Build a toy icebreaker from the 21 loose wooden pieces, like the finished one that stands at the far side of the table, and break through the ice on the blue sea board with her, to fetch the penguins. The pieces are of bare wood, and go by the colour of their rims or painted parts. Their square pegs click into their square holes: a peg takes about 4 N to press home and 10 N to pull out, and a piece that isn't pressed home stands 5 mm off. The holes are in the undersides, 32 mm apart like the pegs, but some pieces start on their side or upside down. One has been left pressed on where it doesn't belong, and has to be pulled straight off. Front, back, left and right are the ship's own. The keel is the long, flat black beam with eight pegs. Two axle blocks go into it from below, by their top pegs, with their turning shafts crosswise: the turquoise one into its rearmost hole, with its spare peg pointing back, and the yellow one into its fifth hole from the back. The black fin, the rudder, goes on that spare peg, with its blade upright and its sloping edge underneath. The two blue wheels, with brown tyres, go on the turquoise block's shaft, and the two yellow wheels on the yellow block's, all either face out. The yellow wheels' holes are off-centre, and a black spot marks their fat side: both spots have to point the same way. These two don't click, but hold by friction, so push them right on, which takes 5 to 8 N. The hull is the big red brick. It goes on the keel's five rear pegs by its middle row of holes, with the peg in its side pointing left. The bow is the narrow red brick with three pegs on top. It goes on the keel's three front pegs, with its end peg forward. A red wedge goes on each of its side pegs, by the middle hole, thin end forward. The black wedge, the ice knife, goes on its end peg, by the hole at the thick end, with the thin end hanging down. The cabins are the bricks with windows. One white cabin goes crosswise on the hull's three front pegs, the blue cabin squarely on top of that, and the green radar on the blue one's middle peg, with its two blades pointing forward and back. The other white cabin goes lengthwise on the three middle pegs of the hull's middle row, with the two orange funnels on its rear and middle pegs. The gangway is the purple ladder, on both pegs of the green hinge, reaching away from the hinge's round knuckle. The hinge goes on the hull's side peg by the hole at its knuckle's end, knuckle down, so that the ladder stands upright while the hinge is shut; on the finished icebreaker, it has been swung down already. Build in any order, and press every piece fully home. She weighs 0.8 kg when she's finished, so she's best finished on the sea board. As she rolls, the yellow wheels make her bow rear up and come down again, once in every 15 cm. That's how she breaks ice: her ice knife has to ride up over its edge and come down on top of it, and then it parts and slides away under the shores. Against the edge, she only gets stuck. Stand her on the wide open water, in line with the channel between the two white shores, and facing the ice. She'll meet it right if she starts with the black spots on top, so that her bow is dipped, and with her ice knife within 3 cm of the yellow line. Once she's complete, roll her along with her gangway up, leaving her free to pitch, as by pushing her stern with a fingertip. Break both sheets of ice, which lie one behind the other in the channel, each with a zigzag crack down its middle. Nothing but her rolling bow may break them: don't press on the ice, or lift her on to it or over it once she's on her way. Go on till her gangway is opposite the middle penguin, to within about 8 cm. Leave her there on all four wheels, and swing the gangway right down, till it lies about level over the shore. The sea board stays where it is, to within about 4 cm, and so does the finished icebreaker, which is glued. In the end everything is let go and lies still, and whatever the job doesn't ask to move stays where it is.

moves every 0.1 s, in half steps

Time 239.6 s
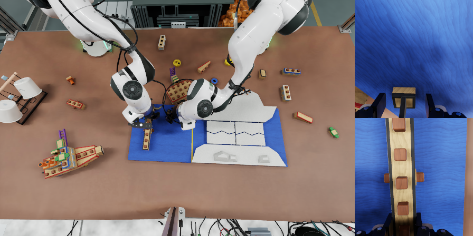C570 R456721328499600504400499506031e394593406 L483727339457586527448500415057e584611395

R491528495496506499490 L504496503
R491528495496506499490 L503496504
R491528495496506499490 L503496504
R491528495496506499490 L503496504
R491528495496506499490 L503496504
R491528495496506499490 L503496504
R491528495496506499490 L503496504
R491528495496506499490 L503496504500500500460
R491528495496506499490 L503496504500500500460
R491528495496506499490 L503496504500500500460
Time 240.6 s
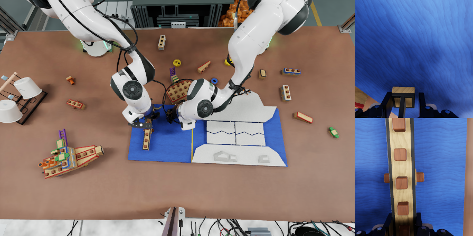C570 R456721328499600504400499506031e394593406 L483727339457586527448500415034e584611395

R491528495496506499490 L505498505500500500461
R491528495496506499490 L505498507500500500469
R491528495496506499490 L505500505500500498469
R491528495496506499490 L504500503500500500469
R491528495496506499490
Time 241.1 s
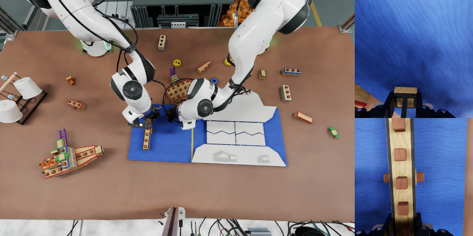C570 R456721328499600504400499506031e394593406 L483726339457586527447500415031e584610395

R491528495496506499490
R491528495496506499490
R491528495496506499490
R491528495496506499490
R491528495496506499490
R491528495496506499490
R491528495496506499490
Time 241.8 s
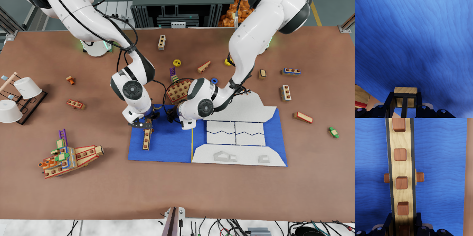C570 R456721328499600504400499506031e394593406 L484726339457586527448500415031e585609396

R491528495496506499490 L500484502
R491528495496506499490 L500466502
R491528495496506499490 L509426505498502500490
R491528495496506499490 L521390509494502497490
R491528495496506499490 L546354518490506497490
R491528495496506499490 L569330529487508494490
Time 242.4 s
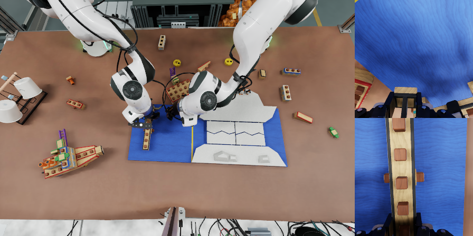C570 R456721328499600504400499506031e394593406 L485712338456587522447495415031e588600401

R491528495496506499490 L578328539477512491490
R491528495496506499490 L581338545467518488490
R491528495496506499490 L564372553448526481490
R491528495496506499490 L545402554433534475490
R491528495496506499490 L517438553421536471490
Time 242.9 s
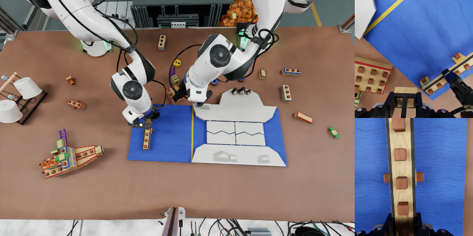C570 R456721328499600504400499506031e394593406 L494684343465593502434477428031e596579419

R491528495496506499490 L497460554419538473490
R491528495496506499490 L486478547427532476490
R491528495496506499490 L481488536436530479490
R491528495496506499490 L480492528438528478490
R491528495496506499490 L477492521439526474490
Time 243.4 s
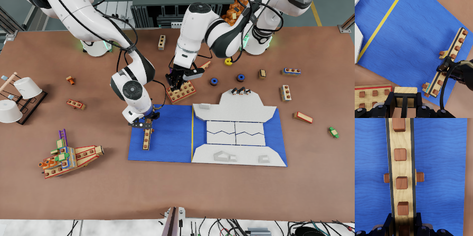C570 R456721328499600504400499506031e394593406 L492681352476591466416463460031e596573434

R491528495496506499490 L469490524434526467490
R491528495496506499490 L460486527432528465490
R491528495496506499490 L460486525435526461490
R491528495496506499490 L461486519439522462490
R491528495496506499490 L448502511437518457490
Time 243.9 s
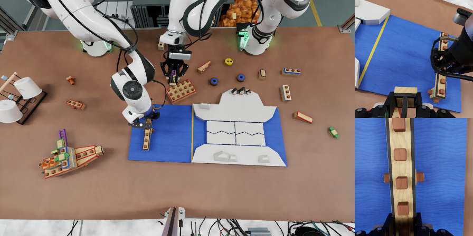C570 R456721328499600504400499506031e394593406 L489682359486578439404473488031e592572439

R491528495496506499490 L432518507431518455490
R491528495496506499490 L407558502439516460490
R491528495496506499490 L387592503448514469490
R491528495496506499490 L380616492462508481490
R491528495496506499490 L383624482473504490490
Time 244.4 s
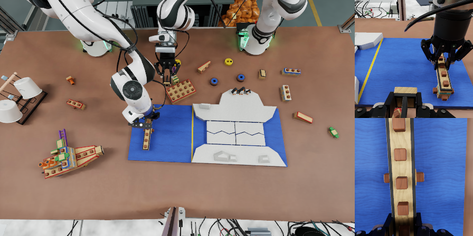C570 R456721328499600504400499506031e394593406 L480694367497557418400500504031e575582440

R491528495496506499490 L388620475480502499490
R491528495496506499490 L393612472483500504490
R491528495496506499490 L395606474485500506490
R491528495496506499490 L396604476487500506490
R491528495496506499490 L401590469485500508490e424626478
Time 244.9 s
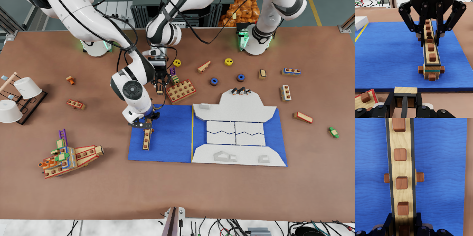C570 R456721328499600504400499506031e394593406 L469717366498556417400503505031e559600436

R491528495496506499490 L411578458485500508490
R491528495496506499490 L426548450487500508490
R491528495496506499490 L441526446489500509490
R491528495496506499490 L454506454489500509490
R491528495496506499490 L460494464491500507490
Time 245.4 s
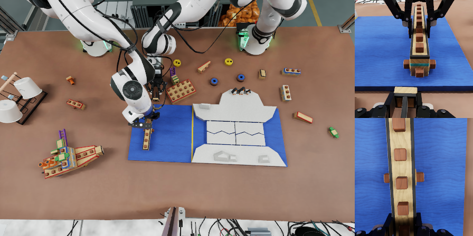C570 R456721328499600504400499506031e394593406 L463726360498554416400502504031e553611433

R491528495496506499490 L465494477491502507490
R491528495496506499490 L466496485491502505490
R491528495496506499490 L467498490491504505490
R491528495496506499490 L467498490491504505490
R491528495496506499490 L471500490493502505490
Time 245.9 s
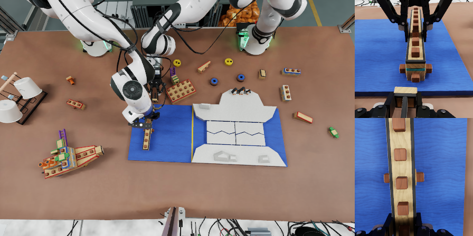C570 R456721328499600504400499506031e394593406 L461725359496553415400502506031e552612433

R491528495496506499490 L477500491495498505490
R491528495496506499490 L485498494
R491528495496506499490 L493498495
R491528495496506499490 L498496498
R491528495496506499490 L502496498
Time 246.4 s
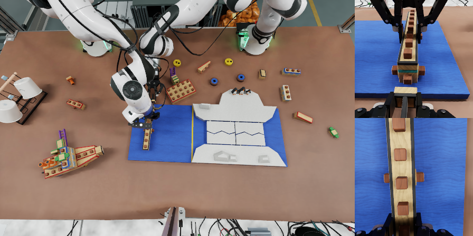C570 R456721328499600504400499506031e394593406 L458726358496551414400500504031e551616432

R491528495496506499490 L504496501
R491528495496506499490 L504496503
R491528495496506499490 L504498503
R491528495496506499490 L503498504
R491528495496506499490 L504496503
R491528495496506499490 L504496503
R491528495496506499490 L504496503
R491528495496506499490 L504496503
R491528495496506499490 L502492498
R491528495496506499490 L501490494496500501490
R491528495496506499490 L500490486
R491528495496506499490 L499490478
R491528495496506499490 L499492480
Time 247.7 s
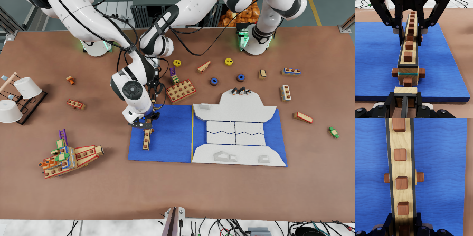C570 R456721328499600504400499506031e394593406 L458725357496550414400499504031e551615432

R491528495496506499490 L498494484
R491528495496506499490 L498494488
R491528495496506499490 L497494490
R491528495496506499490 L497494490
R491528495496506499490 L497494490
R491528495496506499490 L497494490
R491528495496506499490 L497496490
R491528495496506499490 L497496490
R491528495496506499490 L497496490
R491528495496506499490 L497496490
R491528495496506499490 L497496490
R491528495496506499490 L497496490
R491528495496506499490 L496496487
R491528495496506499490 L496494483
R491528495496506499490 L496494481
R491528495496506499490 L497494479
R491528495496506499490 L495494475
R491528495496506499490 L495494473
R491528495496506499490 L496494469
R491528495496506499490 L496494467
R491528495496506499490 L496494467
R491528495496506499490 L494494467
R491528495496506499490 L496494467
R491528495496506499490 L496494467
R491528495496506499490 L496494467
R491528495496506499490 L496494467
R491528495496506499490 L496494467
R491528495496506499490 L496494467
R491528495496506499490 L496494467
R491528495496506499490 L496494467
R491528495496506499490 L496494469
R491528495496506499490 L496496469
R491528495496506499490 L496496469
R491528495496506499490 L497496477
R491528495496506499490 L498496486
R491528495496506499490 L499496492
R491528495496506499490 L499496494
R491528495496506499490 L500498500
R491528495496506499490 L501498506
R491528495496506499490 L502498512
R491528495496506499490 L502498516
R491528495496506499490 L502498516
R491528495496506499490 L504498517
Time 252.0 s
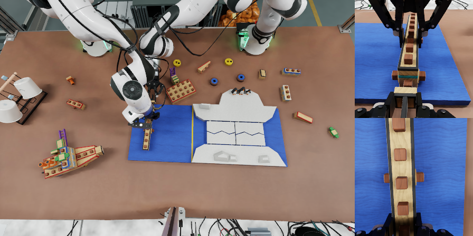C570 R456721328499600504400499506031e394593406 L458724356496549413400499504031e551615432

R491528495496506499490 L504500517
R491528495496506499490 L504502519
R491528495496506499490 L503504521
R491528495496506499490 L503506523
R491528495496506499490 L505506521
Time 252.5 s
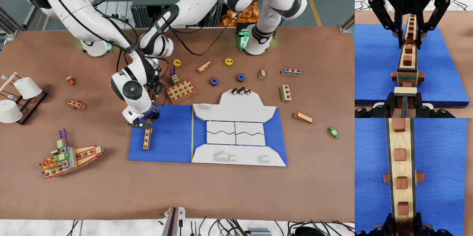C570 R456721328499600504400499506031e394593406 L457724356495549413400498505031e551615432

R491528495496506499490 L508506517
R491528495496506499490 L509504509
R491528495496506499490 L510500501
R491528495496506499490 L508496499
R491528495496506499490 L504496499
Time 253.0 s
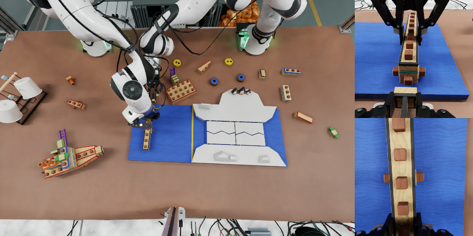C570 R456721328499600504400499506031e394593406 L458725358495549413400499505031e551615433

R491528495496506499490 L502496498
R491528495496506499490 L502500500
R491528495496506499490
R491528495496506499490 L502504500
R491528495496506499490
R491528495496506499490
R491528495496506499490
R491528495496506499490 L497502496500500500490
R491528495496506499490 L495500491496498499490
R491528495496506499490 L494500483
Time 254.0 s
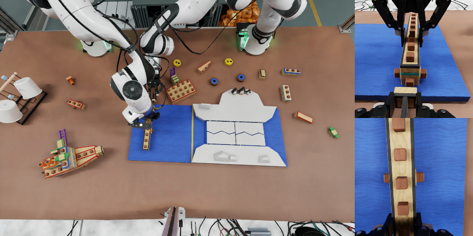C570 R456721328499600504400499506031e394593406 L459724358496548413400499504031e551614433

R491528495496506499490 L491500475
R491528495496506499490 L489502478
R491528495496506499490 L486504484
R491528495496506499490 L483506490
R491528495496506499490 L483506492
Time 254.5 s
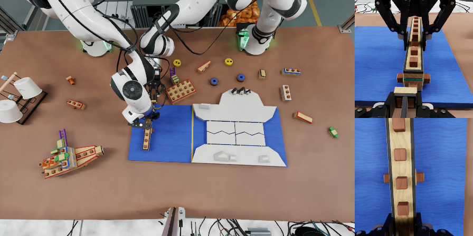C570 R456721328499600504400499506031e394593406 L460723356497548412400500503031e551615433

R491528495496506499490 L483506494
R491528495496506499490 L485508494
R491528495496506499490 L487510494
R491528495496506499490 L490512497
R491528495496506499490 L494510497
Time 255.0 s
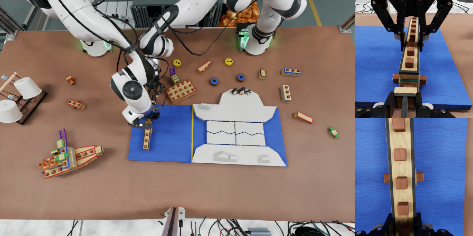C570 R456721328499600504400499506031e394593406 L458724355497547412400499503031e551616432

R491528495496506499490 L496506497
R491528495496506499490
R491528495496506499490
R491528495496506499490
R491528495496506499490
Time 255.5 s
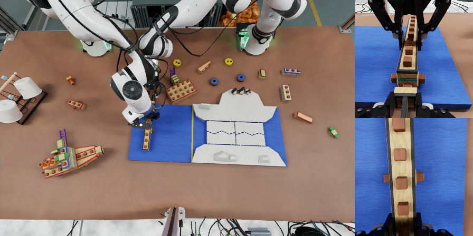C570 R456721328499600504400499506031e394593406 L458724354497547412400499504031e550617432

R491528495496506499490 L500498498
R491528495496506499490 L501498496
R491528495496506499490 L501498494
R491528495496506499490 L499498492
R491528495496506499490 L499498492
R491528495496506499490 L497498492
R491528495496506499490 L498498488
R491528495496506499490 L496498485
R491528495496506499490 L496498485
R491528495496506499490 L496498485
R490528497496506499490 L496498485
R490528497496506499490 L498498486
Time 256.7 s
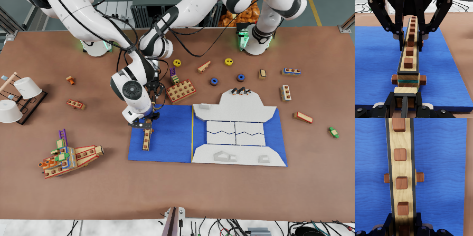C570 R456721327500600503400499506031e394593406 L458724353497547412400500504031e551617432

R490528497496506499490 L498500488
R492528499498506500490 L497500490
R492528501498506500490 L499500492
R492528501498506500490 L503500496
R492528501498506500490 L501500504
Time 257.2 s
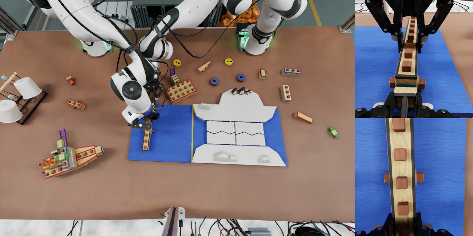C570 R456721327500600503400500507031e394593406 L457724351496548412400499504031e551618431

R492528501498506500490 L501500506
R492528501498506500490 L503500506
R492528501498506500490 L503500506
R492528501498506500490 L503500506
R492528501498506500490 L503500506
R492528501498506500490 L503500506
R492528501498506500490 L501500504
R492528501498506500490 L501500504
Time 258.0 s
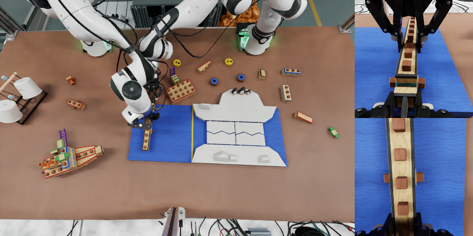C570 R456721327500600503400500507031e394593406 L457724351496547412400500504031e551618431

R492528501498506500490 L501500504
R492528501498506500490 L501500504
R492528501498506500490 L503498496
R492528501498506500490 L502498488
R492528501498506500490 L501498480
R492528501498506500490 L500498470
R492528501498506500490 L499498464
R492528501498506500490 L500498458
R492528503 L500498458
R492528503 L499498460
R492528503 L499498464
R492528503 L499498466
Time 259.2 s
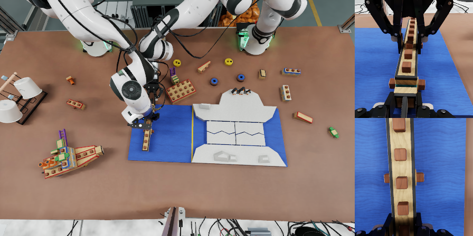C570 R456721326500600502400500507031e394593406 L457724350496547412400499504031e551618431

R491528505 L499498476
R491528509 L500498488
R492528513 L500498500
R492528515 L499498508
R492528515 L499498510
R492528515 L500498516
R492528515 L501498522
R492528515 L501498522
R492528515 L501498522
R492528515 L501498522
R492528515 L501498522
R492528515 L501498522
R492528515 L501498522
R492528515 L501498522
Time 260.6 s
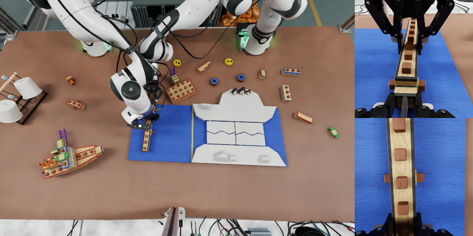C570 R456721325501600501400501507031e394593406 L458724349496547412400500504031e551618430

R490528513 L499498520
R490528513 L499498520
R490528513 L499498520
R490528513 L499498520
R490528513 L499498520
R490528513 L499498520
R490528513 L499498520
R490528513 L499498520
R490528513 L499498520
R488528513 L499498520
R488528513 L500498512
R488528513 L501498504
R488528513 L501498506500500500514
R488528513 L501498506500500500510
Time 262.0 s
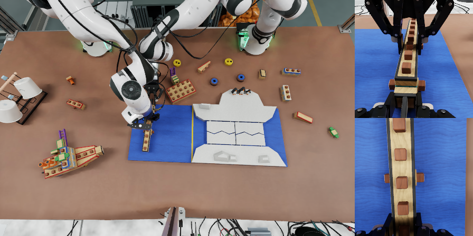C570 R456721325501600501400501507031e394593406 L458724349497547412400500504034e551618430

R488528513 L501498506500500500510
R488528513 L501498504
R488528513 L502498498
R488528513 L505498493
R488528513 L505498491
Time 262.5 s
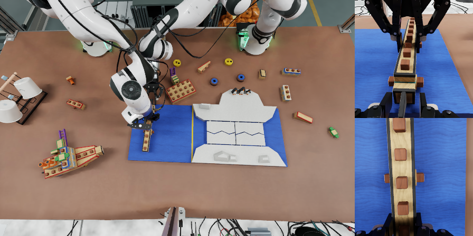C570 R456721325501600501400501507031e394593406 L457724351496546411400500504041e550618431

R488528513 L505498491
R488528513 L503498492
R488528513 L501498496
R488528513
R488528513 L497498504
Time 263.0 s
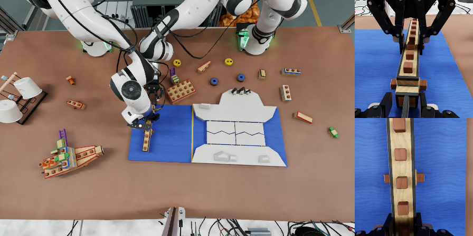C570 R456721325501600501400501507031e394593406 L458724349497546411400500503041e551618431

R488528513 L497498504
R488528513 L498492518
R488528513 L500486532
R488528513 L505472555
R488528513 L511458572
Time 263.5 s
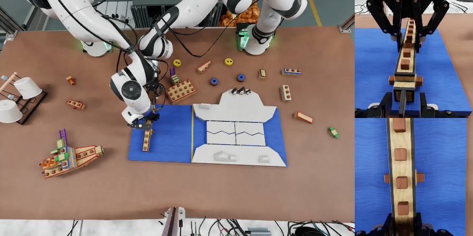C570 R456721325501600501400501507031e394593406 L457723353496548412400499505041e552615432

R495514507502502500490 L535432569506498501537
R500498500 L559410560510496501537
R502468502502500500490 L595388547518494502535
R504440503 L622374536526492503521
R521410523508494487490 L654388539544490506508
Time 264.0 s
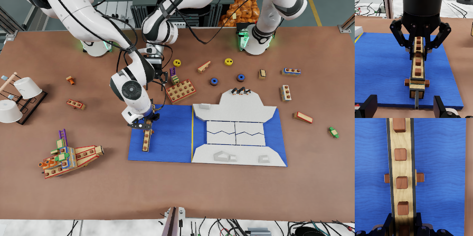C570 R457720326501600502400500507031e393592406 L465706363495553416400496503077e562597435

R537384541513490476490 L678404546559490508500
R560362577520482458490 L695432550573490510500
R573350603525478447490 L703452553579490513500
R579348621526474439490 L699472555581488513500
R577352631525472435490 L684486555579488514500
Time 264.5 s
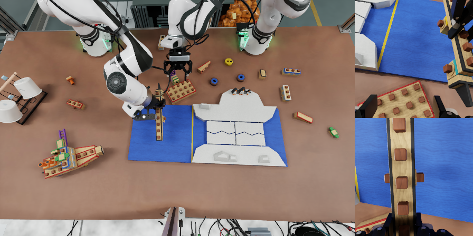C570 R474699339529594519405530498031e387585411 L499695371497586449401491490077e591573438

R544394597516480456490 L628492541555492511500
R542402594512482455490 L610494539549492509500
R520434565508490471490 L574496536539494507500
R538420580511486461490 L588496540551492509500
R520438559508490473490 L569492527539492507500
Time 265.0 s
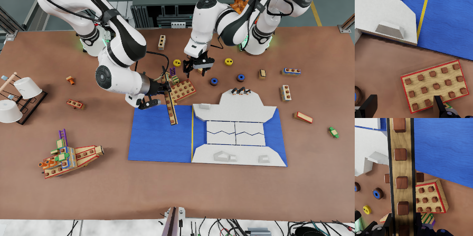C570 R483686352549582530415553492031e382580416 L518696378495597477402491481077e605567445

R526428562506490469490 L601502530550490505500
R530424564506490467490 L626510535558486504500
R526428560506492469490 L636536538560488504500
R515438552503494474490 L635554534554488507500
R501456534500498486490 L605566528539492507500
